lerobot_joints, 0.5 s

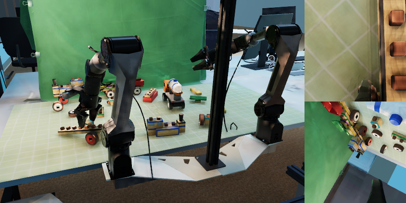R joints -4 79 -55 72 55 48, 344 -153 240, 51 73 -46, -83 25 -50, 51. L joints 12 71 -38 11 49 -43, 217 380 83, 19 20 -96, 74 -67 0, 57. Camera -689 424 499, 88 -31 -36, -33 -94 0
{"right_j1.pos": -4.1, "right_j2.pos": 78.7, "right_j3.pos": -54.5, "right_j4.pos": 72.1, "right_j5.pos": 54.7, "right_j6.pos": 48.2, "right_grip.pos": 52, "left_j1.pos": 11.8, "left_j2.pos": 71.0, "left_j3.pos": -37.8, "left_j4.pos": 11.4, "left_j5.pos": 48.5, "left_j6.pos": -43.1, "left_grip.pos": 57}

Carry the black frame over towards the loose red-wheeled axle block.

{"right_j1.pos": -4.1, "right_j2.pos": 78.7, "right_j3.pos": -54.5, "right_j4.pos": 72.1, "right_j5.pos": 54.6, "right_j6.pos": 48.2, "right_grip.pos": 52, "left_j1.pos": 12.6, "left_j2.pos": 77.1, "left_j3.pos": -34.0, "left_j4.pos": 13.9, "left_j5.pos": 39.1, "left_j6.pos": -46.8, "left_grip.pos": 58}
